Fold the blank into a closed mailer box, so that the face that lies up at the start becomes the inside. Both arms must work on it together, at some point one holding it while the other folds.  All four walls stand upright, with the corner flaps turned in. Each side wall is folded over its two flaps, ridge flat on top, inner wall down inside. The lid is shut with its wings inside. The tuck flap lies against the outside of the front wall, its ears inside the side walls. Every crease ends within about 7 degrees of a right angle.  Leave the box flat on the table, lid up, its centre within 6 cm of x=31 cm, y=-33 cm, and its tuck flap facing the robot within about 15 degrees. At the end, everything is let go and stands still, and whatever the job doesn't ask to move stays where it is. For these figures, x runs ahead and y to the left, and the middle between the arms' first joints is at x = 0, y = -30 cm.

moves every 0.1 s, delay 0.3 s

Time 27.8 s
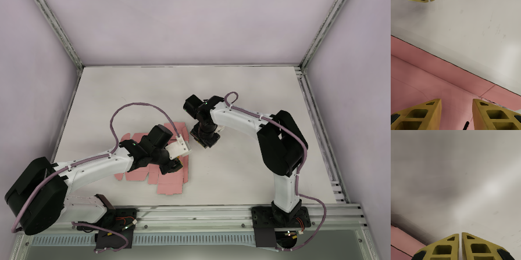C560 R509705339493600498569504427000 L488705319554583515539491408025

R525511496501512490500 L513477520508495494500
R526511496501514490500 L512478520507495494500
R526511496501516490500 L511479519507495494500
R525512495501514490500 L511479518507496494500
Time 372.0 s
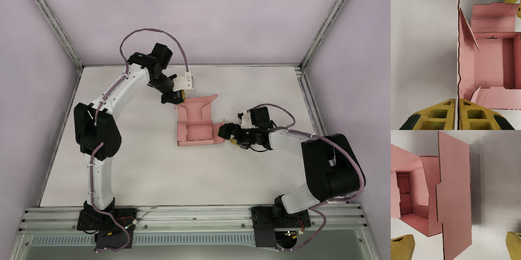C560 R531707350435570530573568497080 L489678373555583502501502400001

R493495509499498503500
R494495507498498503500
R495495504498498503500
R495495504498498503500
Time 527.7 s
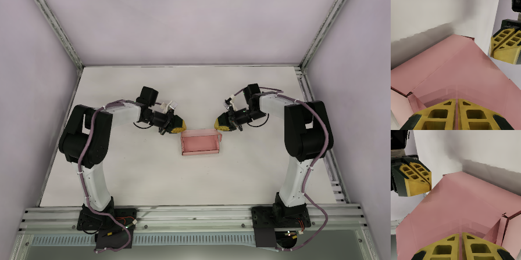C560 R520696356413547489548588499000 L496692354591542495542409505000

R500502500 L499504500
R501502500 L499502500
hold
R501502500
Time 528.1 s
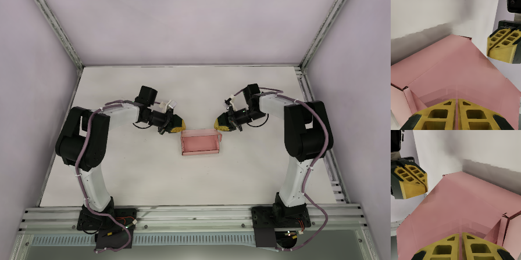C560 R520696355413547489548588498000 L495691354590543496543410504000

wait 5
R498496498500498494500 L501495496500499505500
R496491496501496489500 L502490493500498510500
R495486494501496486500 L504486490499498514500
R495480493502498484500 L505482490499499516500
R498482491501499484500 L504484493499498516500
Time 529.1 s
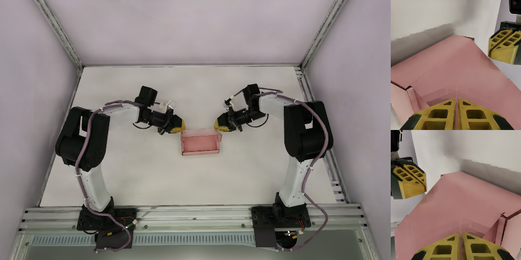C560 R520697355414550488550586498000 L495691353589545497545411505000

R500486490499501483500 L502487494499498516500
R501493490498502485500 L500494491499497514500
R503499489498504487500 L499498491500496512500
R503504489499504489500 L499502491501496510500
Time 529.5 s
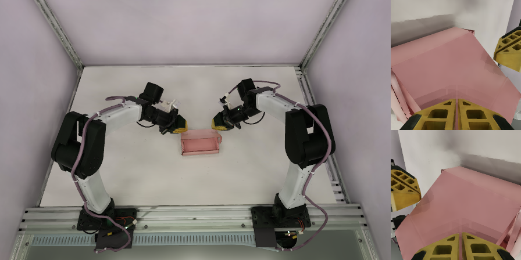C560 R518692353423562488562578505000 L498687349581558496558419504000

R504509487499505490500 L499507491501495509500
R503515488499504492500 L498514489501495508500
R503518490501504494500 L498518490501495507500
R502518495504505495500 L499516494504495505500
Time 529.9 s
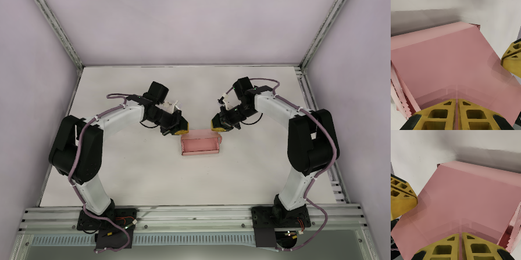C560 R518692348430570489570571503000 L499688346575566498566425504000

R501516497506506496500 L501513498507494504500
R499514501506505497500 L502512501507495502500
R499512504505503499500 L502510504506496501500
R499509507504502499500 L502506507505496500500
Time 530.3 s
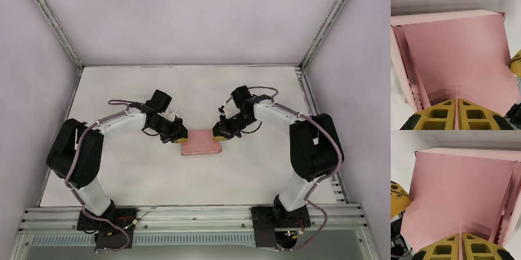C560 R519698343434574490575567500000 L498695341570572498571430507000

R499508506503502499500 L502505507505497499500
R499509505 L503506505504498499500
R500510503 L503506504503498499500
R500511502 L503507504503499500500
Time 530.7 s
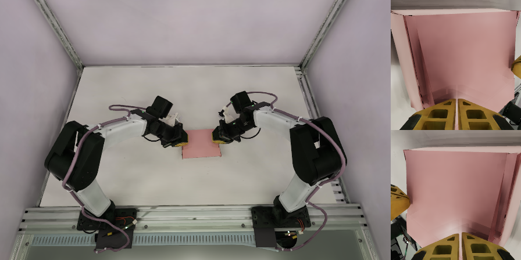C560 R519701342434575494575566501000 L498698340569572502572431507000

R499512502 L502509504503499500500
R499511503 L502508503
R499510503 L501509503
R500509503 L502508503
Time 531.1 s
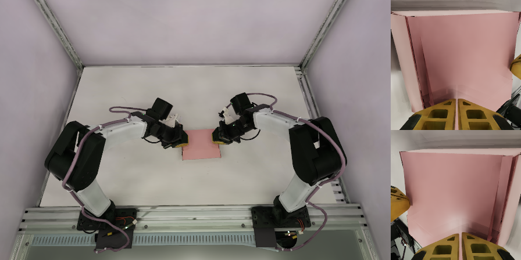C560 R519702342434575495575566501000 L499699340570572503572430506000

R500509502 L502507504
R500509502 L501507503
R500509502 L501507503
R500509502 L501507503
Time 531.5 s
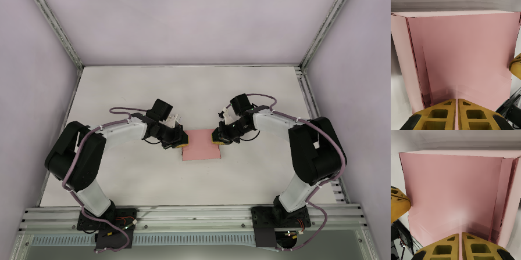C560 R519703342434575496575566502000 L499700340570571504571430505000

R500508501 L500507503
R501508500 L500507502
R501505500 L500507501
R500502500 L500506500
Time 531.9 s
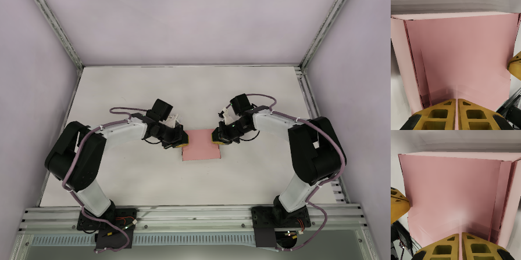C560 R519704343434575497575566502000 L499700340570571505571430505000

L500504500
hold
hold
hold
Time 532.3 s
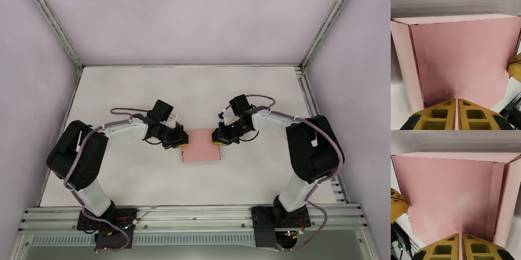C560 R519705343435576496576565501000 L499702341569572505572430505000

R500494500 L500495499
R500488500 L500491499
R500485500 L500489499
R500483500 L500487499
R500484491503502501500 L501487494
R500484481506504501500 L503487489500500502500
R501486471508506501500 L504486484
R500488472510507502500 L503486481501499503500
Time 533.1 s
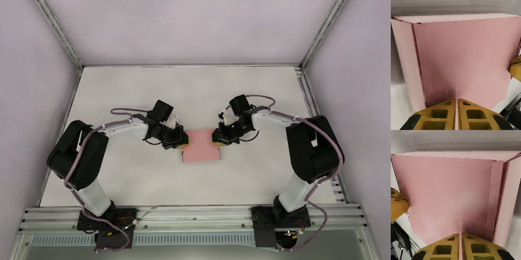C560 R519705342435576496576565500000 L499702340569572505572431506000

R499489480512508503500 L499490486
R499490486512509503500 L497493493
R498489493511508503500 L496495499
R497487503509506503500 L497496500
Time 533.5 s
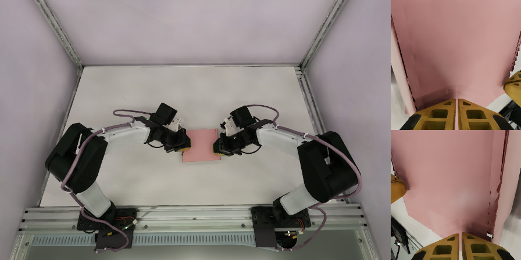C560 R520705330436577500577564500000 L501701336567574504574432505000

R497487510507504503500 L499496501
R498492511506503502500 L499499501
R498496509505502502500 L499501501
R499499507505502502500 L498501500
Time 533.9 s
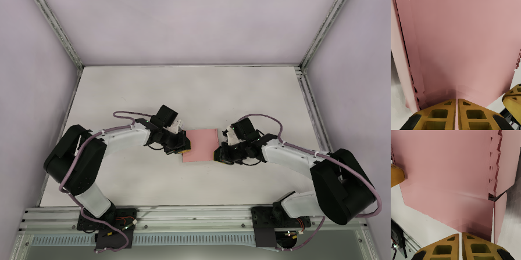C560 R520705325436576507576564499000 L501702335566575504575434506000

R499502506504501502500 L498501499
R499503505503501501500 L497501499
R498502505503501501500 L497501498
R499502505503501501500 L497501498
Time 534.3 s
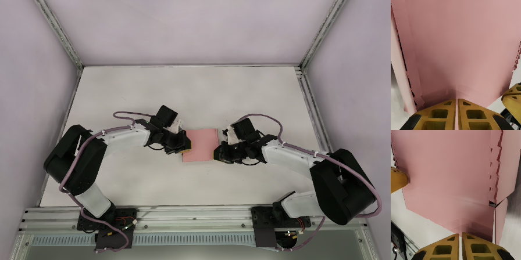C560 R520706326435576510576565499000 L501702335567574505574433505000

R499502505503500501500 L497501498
R499502505503500501500 L497501498
R499501505503500501500 L497501498
R499499505504500502500 L497501498
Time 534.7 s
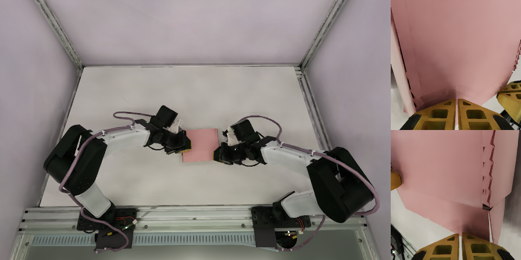C560 R520708326435576510576565499000 L501702336567574506574432505000

R499498505504500502500 L497501498
R499497505503500501500 L497501498
R499496505503500501500 L497501498
R499496505503500501500 L497501498
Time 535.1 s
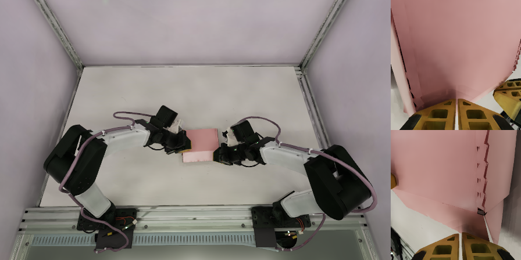C560 R520709326435575510576565499000 L501702336567574506574432505000

R499496505503500501500 L497501498
R499496505 L497501498
R499496504 L497501498
R500497503 L497501498
R500497503 L497501498
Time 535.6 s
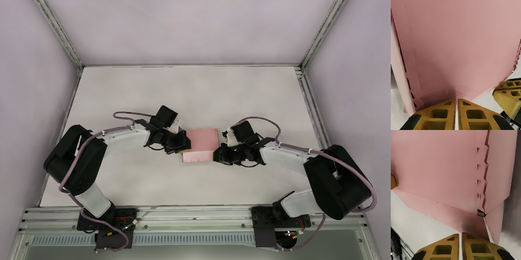C560 R519709326435575511576566500000 L501702336567574506574432505000

R499497503 L497501498
R499497502 L497501498
R499497502 L497501498
R499497502 L497501498
R499497502 L497501498
R499497502 L497501498
R499497502 L497501498
R499497501 L497501498
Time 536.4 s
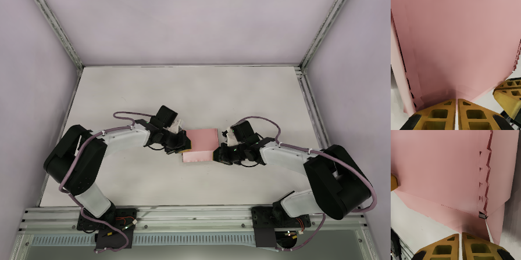C560 R519709327435575511576566500000 L501702336567574506574432505000

R499498501 L497501498
R499498501 L497501498
R499498502 L497501498
R499498502 L497501498
R499498501 L497501498
R499498501 L497501498
L497501498
L497501498
L497501498
L497501498
L497501498
R499501500504504498500 L497501498
R497503501509508495500 L497501498
R496505500513512493500 L497501498
R499511498513514491500 L497501498
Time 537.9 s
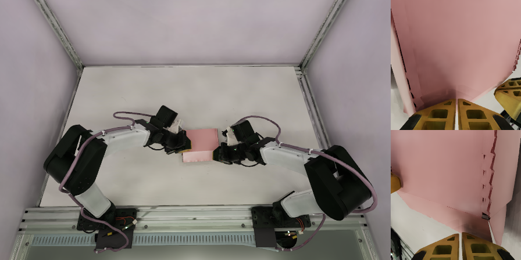C560 R519708327435575513576565501000 L501702336567574506574432505000

R503516501513516489500 L497501498
R504515506515518489500 L497501498
R504513508516518490500 L497501498
R505513509517518490500 L497501498
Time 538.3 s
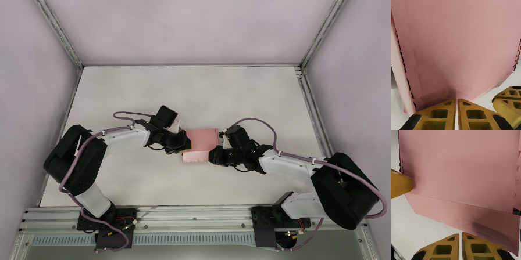C560 R515708327440575528579560506000 L501702336567574506574432505000

R507513511517517489500 L497501498
R508516510516517488500 L497501498
R510517510515516488500 L497501498
R510515510515515488500 L497501498
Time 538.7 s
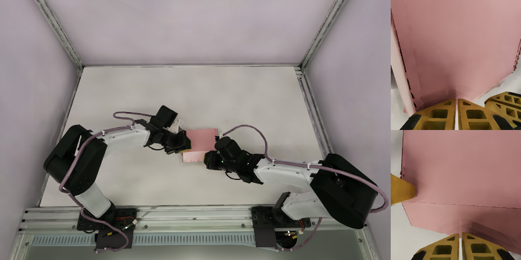C560 R512708328449573545584554508000 L501702336567574506574432505000

R510512511516514489500 L497501498
R509509511517514489500 L497501498
R507507511517512489500 L497501498
R505504512517511489500 L497501498
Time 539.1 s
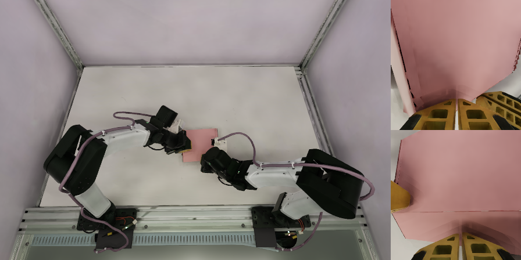C560 R511710330460569560589545507000 L501702335567574506573432505000

R504500513516510491500 L497501498
R504499512515509492500 L497501498
R506501510511507494500 L497501498
R507502509507506494500 L497501498
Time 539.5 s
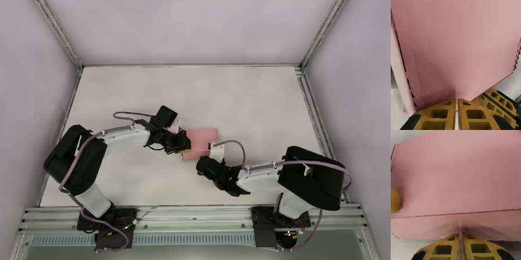C560 R511713332472563572594535506000 L501702335567574506573432505000

R508503507505504495500 L497501498
R507504504503503495500 L497501498
R508507503503503495500 L497501498
R508507503502503495500 L497501498
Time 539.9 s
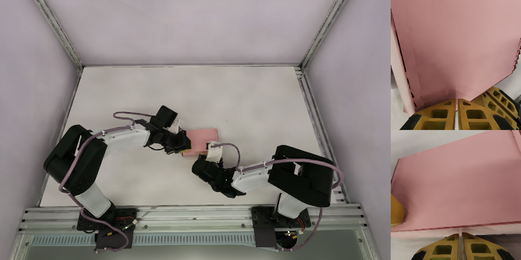C560 R510711335477557579594533505000 L501702336568574506573432505000

R508506503502503495500 L497501498
R507505502502502496500 L497501497
R505503501501502497500 L497501497
R504502501 L497501497
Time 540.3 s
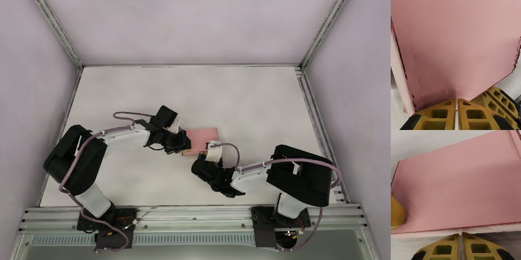C560 R511712335478556580595531504000 L501702336568573506573432505000

R503502500 L497501497
R502502500 L498500498
R502502499 L498500498
R501502499
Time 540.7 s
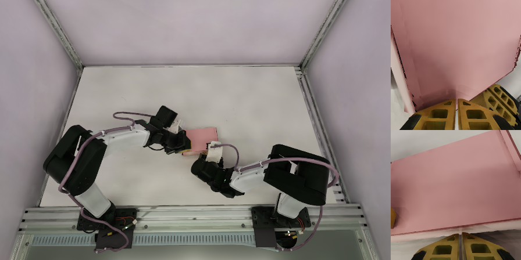C560 R512712336480556581596529503000 L501702336568573506573432505000

R501502499
R501502499
R501502499
R501502499
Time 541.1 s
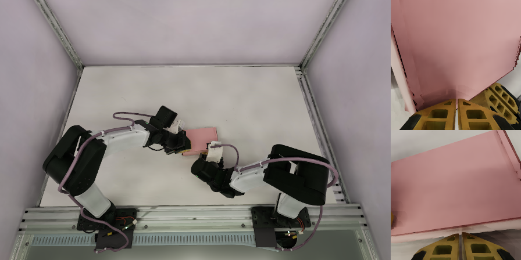C560 R512712336481555581596529503000 L501702335567574506573432505000

R501502499
hold
hold
hold
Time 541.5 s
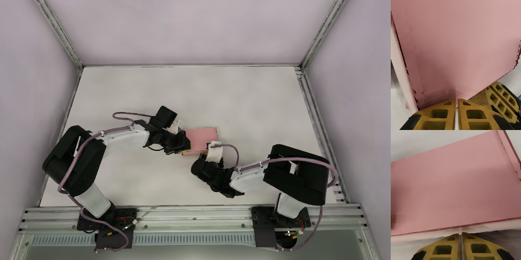C560 R512712336481555581596528503000 L501702335567574506574433505000

R501498494
R501495489
R503491489501491499500
R505486492502484499500
R509484494502477498500
R506485495501472498500
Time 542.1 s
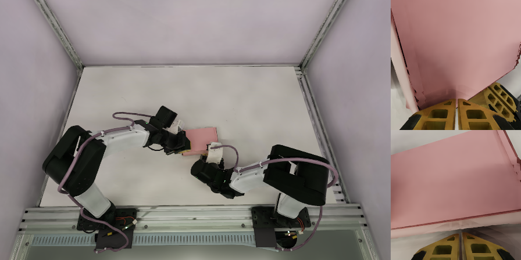C560 R513713334482557580596526503000 L501702335567574506574433505000

R501485495502469498500
R496485492502466498500
R495485490502464498500
R495485489502463499500
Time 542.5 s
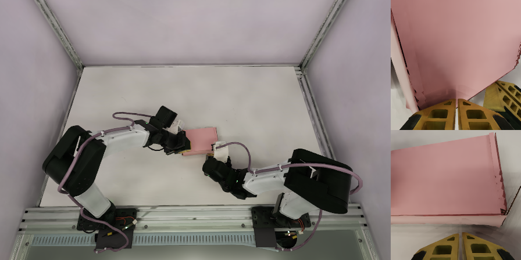C560 R519709334472558576596520520000 L501702335567574506574433505000

R496487488502463498500
R498492484501462496500
R500496482500461495500
R500497481500460495500
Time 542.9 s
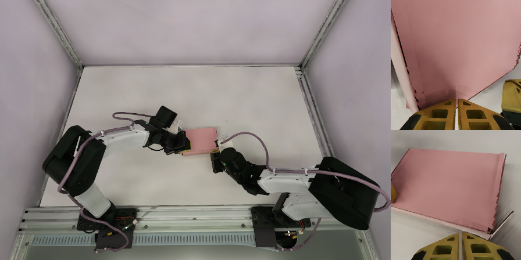C560 R521704337455558568588517544000 L501702335567574506574433505000

R499495481501460496500
R496490483502459497500
R494484487503459500500
R494483489503459501500
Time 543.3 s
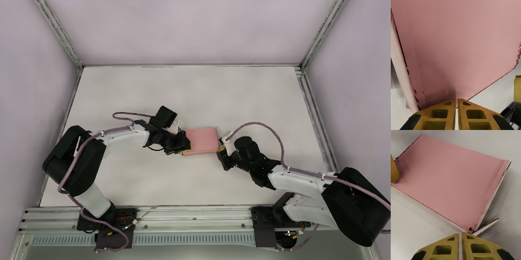C560 R526705337446563556577511562000 L501702335567574506574433505000

R496488488502460500500
R497493486501460500500
R499494485501460500500
R500493486501461501500
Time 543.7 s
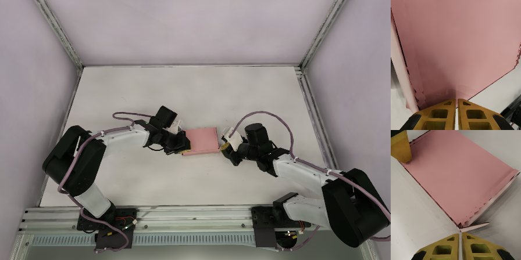C560 R529702340436567537554506584000 L501702335567574506574433505000

R501492486500462502528
R502492486499463502528
R502493485499464502519
R503493485498465503500
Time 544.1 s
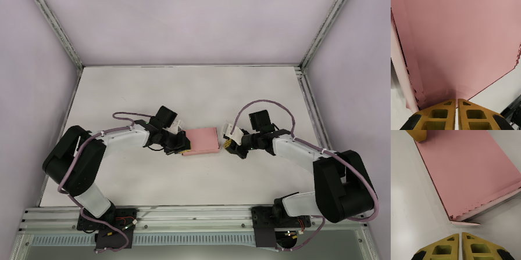C560 R532702343433572517527502596009 L501702335567574506574433505000

R503494484497466503500
R504494486496467503500
R503494487496467503500
R503495488496468502500
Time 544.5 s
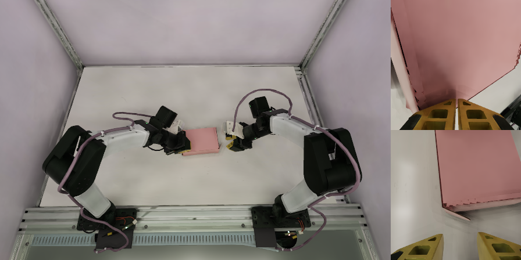C560 R534703346436577498496499600028 L501702335567574506574433505000

R503498488495471501500
R502499486494475500500
R501499484493478500500
R500498485493484501500
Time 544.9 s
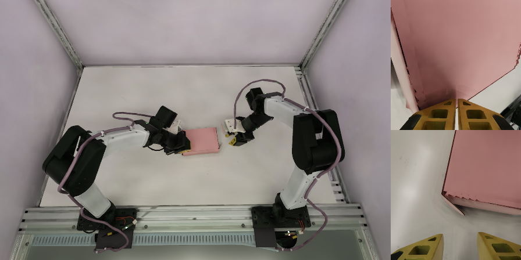C560 R535703350442579481466498594028 L501702335567574506574433505000

R498498486493489502500
R496498487493492502500
R496498487492494502500
R495497486492496503500
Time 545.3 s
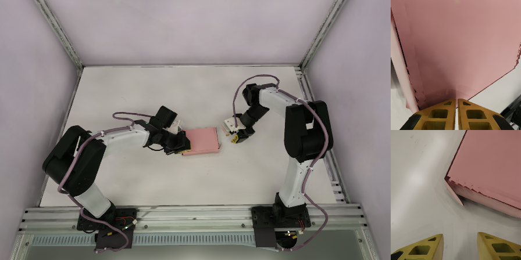C560 R536704352448581473452499588028 L501702335567574506574433505000

R495496484492498503500
R495495483492498503500
R495494484492499504500
R494494484492499504500
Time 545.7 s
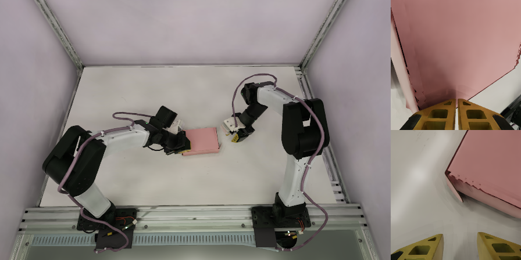C560 R536705352451582470448500586028 L501702335567574506574433505000

R494495486493499504500
R494496489494500504500
R495497493496501503500
R497498496498501503500
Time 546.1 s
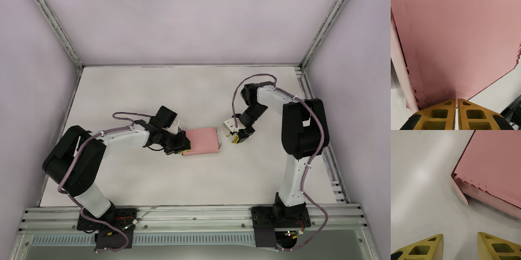C560 R536705351451581468447502585028 L501702335567574506574433505000

R498499498
hold
hold
hold
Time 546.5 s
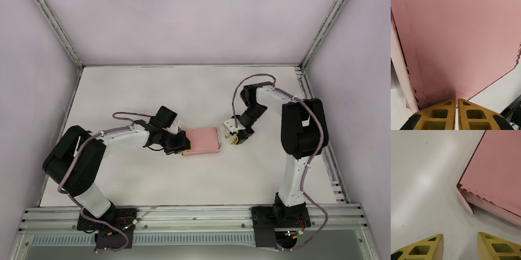C560 R534704349449578465447503585028 L501702335567574506574433505000

R501501498
R501501499
hold
hold
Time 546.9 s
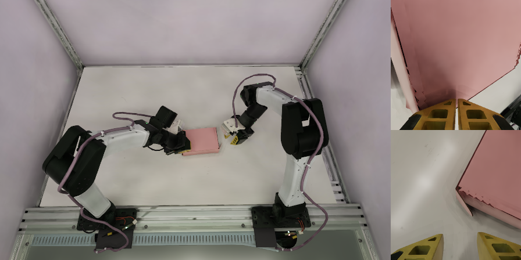C560 R534704348448578465447503585028 L501702335567574506574433505000

hold
R496506502
R491512503
R491512504
R490513505
R492513505
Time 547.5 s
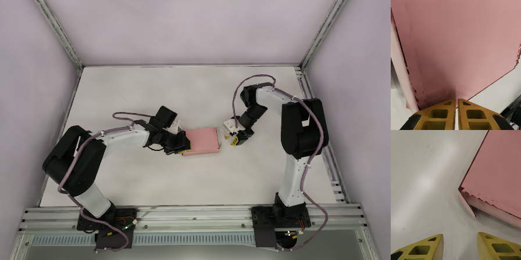C560 R534704347448578464447504585028 L501702335567574506574433505000

R493513504
R492513504
R492513504
R491513504
